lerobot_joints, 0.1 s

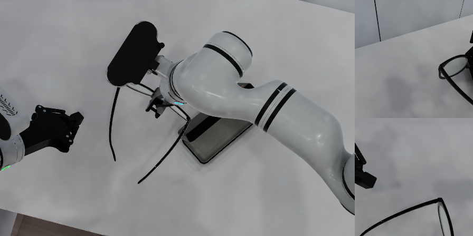R joints 87 112 -128 -48 -112 -66 172, 397 104 151, 18 28 -94, 93 -37 7, 4. L joints 15 -98 91 103 106 54 -131, 332 236 145, 58 -47 -67, -61 -79 3, 0. Camera 96 19 1034, 29 5 -96, 17 -99 0
{"right_j1.pos": 87.2, "right_j2.pos": 112.0, "right_j3.pos": -127.9, "right_j4.pos": -47.6, "right_j5.pos": -111.9, "right_j6.pos": -66.1, "right_j7.pos": 171.6, "right_grip.pos": 6, "left_j1.pos": 14.8, "left_j2.pos": -97.7, "left_j3.pos": 91.4, "left_j4.pos": 103.3, "left_j5.pos": 105.9, "left_j6.pos": 54.0, "left_j7.pos": -131.2, "left_grip.pos": 0}

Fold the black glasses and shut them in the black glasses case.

{"right_j1.pos": 87.2, "right_j2.pos": 111.9, "right_j3.pos": -128.0, "right_j4.pos": -47.6, "right_j5.pos": -111.8, "right_j6.pos": -66.0, "right_j7.pos": 171.6, "right_grip.pos": 0, "left_j1.pos": 15.8, "left_j2.pos": -97.9, "left_j3.pos": 92.1, "left_j4.pos": 101.2, "left_j5.pos": 102.3, "left_j6.pos": 52.5, "left_j7.pos": -120.4, "left_grip.pos": 0}
